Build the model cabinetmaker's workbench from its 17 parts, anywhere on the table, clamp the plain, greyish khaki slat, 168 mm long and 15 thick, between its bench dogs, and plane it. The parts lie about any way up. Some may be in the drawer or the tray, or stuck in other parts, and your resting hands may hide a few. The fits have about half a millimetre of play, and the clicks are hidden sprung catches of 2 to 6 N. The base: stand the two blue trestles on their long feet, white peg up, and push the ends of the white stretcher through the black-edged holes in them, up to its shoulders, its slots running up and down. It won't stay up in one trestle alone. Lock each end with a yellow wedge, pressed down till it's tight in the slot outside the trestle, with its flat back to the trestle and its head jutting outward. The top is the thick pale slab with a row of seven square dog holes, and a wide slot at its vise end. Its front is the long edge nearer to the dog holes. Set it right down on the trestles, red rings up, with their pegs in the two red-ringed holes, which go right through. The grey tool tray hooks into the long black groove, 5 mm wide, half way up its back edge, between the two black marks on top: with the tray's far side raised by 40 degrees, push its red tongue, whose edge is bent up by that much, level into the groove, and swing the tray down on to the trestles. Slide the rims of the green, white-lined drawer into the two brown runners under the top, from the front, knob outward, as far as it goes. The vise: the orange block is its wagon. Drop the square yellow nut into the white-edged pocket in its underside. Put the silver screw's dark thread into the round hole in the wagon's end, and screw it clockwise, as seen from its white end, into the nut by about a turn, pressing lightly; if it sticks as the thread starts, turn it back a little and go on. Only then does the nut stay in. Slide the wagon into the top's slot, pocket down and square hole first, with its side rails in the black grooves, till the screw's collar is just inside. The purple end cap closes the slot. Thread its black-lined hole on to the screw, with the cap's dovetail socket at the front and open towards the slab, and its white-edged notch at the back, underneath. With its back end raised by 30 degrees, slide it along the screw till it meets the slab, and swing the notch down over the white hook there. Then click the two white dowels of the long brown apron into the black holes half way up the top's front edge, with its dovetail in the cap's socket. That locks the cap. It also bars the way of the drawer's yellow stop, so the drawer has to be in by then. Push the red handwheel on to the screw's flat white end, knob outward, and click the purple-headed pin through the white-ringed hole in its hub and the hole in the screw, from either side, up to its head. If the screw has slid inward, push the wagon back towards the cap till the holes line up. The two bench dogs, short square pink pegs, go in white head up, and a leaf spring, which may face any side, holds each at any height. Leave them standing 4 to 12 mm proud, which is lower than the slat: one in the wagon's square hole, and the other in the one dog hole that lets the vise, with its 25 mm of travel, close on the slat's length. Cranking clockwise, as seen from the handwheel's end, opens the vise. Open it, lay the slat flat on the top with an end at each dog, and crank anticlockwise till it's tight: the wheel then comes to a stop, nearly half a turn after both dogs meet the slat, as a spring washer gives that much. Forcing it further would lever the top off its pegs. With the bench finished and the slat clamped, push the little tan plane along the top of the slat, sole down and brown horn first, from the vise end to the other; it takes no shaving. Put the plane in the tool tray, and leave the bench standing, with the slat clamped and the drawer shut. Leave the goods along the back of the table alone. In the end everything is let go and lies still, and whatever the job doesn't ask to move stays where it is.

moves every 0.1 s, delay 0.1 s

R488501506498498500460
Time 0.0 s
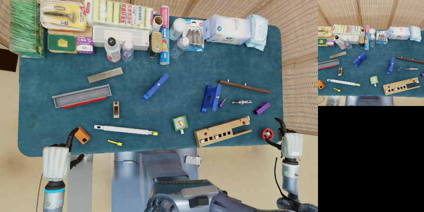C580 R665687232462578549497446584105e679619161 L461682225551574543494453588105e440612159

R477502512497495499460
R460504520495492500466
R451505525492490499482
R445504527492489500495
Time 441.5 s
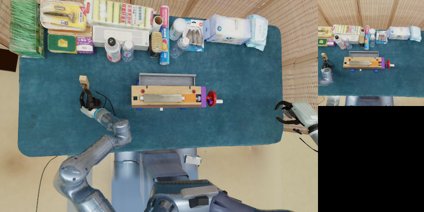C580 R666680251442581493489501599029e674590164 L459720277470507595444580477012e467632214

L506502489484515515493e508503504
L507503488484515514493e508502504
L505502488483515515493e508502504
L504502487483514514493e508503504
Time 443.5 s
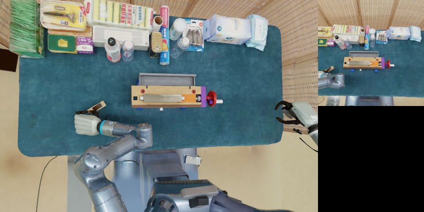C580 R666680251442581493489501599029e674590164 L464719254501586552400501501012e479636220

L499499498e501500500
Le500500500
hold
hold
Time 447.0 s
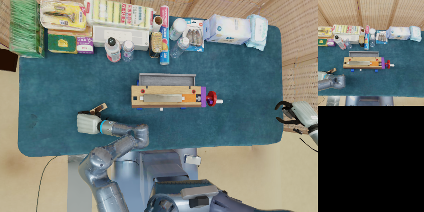C580 R666680251442581493489501599029e674590164 L464732253506588548400504505025e480642218

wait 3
L500490497
L499479494
L496483496
L497494499
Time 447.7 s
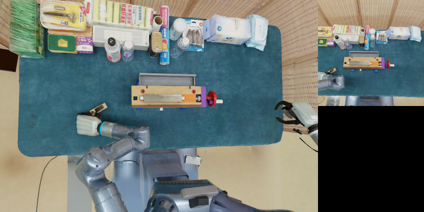C580 R666680251442581493489501599030e674590164 L464727252506588548400504505025e479640218

hold
hold
hold
L499478506500503501540
L499456512500507502540
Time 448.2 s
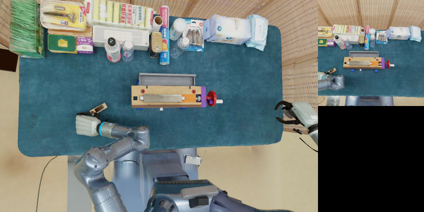C580 R666680251442581493489501599030e674590164 L464724252507588547400504507044e477635219

L497444524500512505540
L498446529499515506539
L501456529499522508525
L503465524499528510510
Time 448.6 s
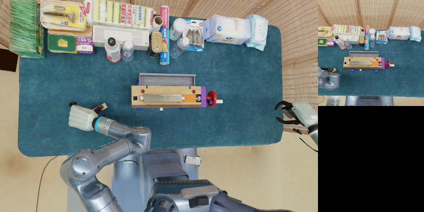C580 R666680251442581493489501599030e674590164 L464705261509589544403497526091e474623220

L504477517498530511500
L503483514498530511500
L504490511498531511500
L504492510498531511500
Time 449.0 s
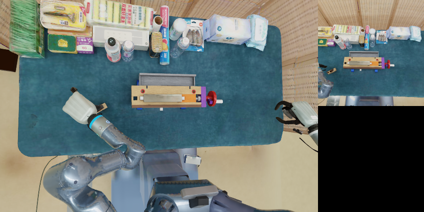C580 R666680251442581493489501599030e674590164 L465696268513593535428484568095e470612218

L504495507497531511500
L505496506498531511500
L505498504498531511500
L505500503497532511500
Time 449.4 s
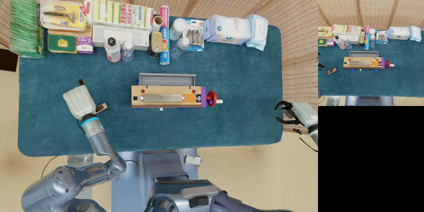C580 R666680251442581493489501599030e674590164 L467694270511596526468479592095e465605214

L504501503497532511500
L505502502497531511500
L506504499497531512500
L505505498498532512500
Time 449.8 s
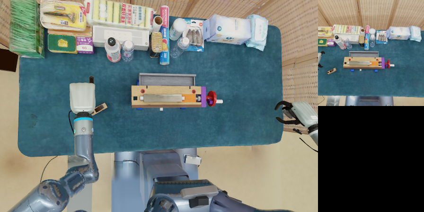C580 R666680251442581493489501599030e674590164 L468694272507598520509480598095e461601209

L504508497499532513500
L504510495500531514500
L505516491500531513500
L505520488500531513500
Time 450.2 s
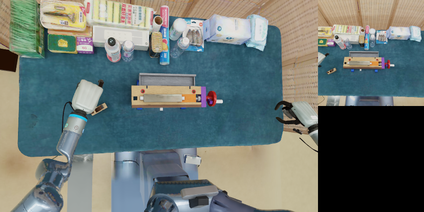C580 R666680251442581493489501599030e674590164 L470698271495598519558487580096e459604208

L504533479500528511500
L504544472500525509500
L503551467499519507500
L503548469500514505500
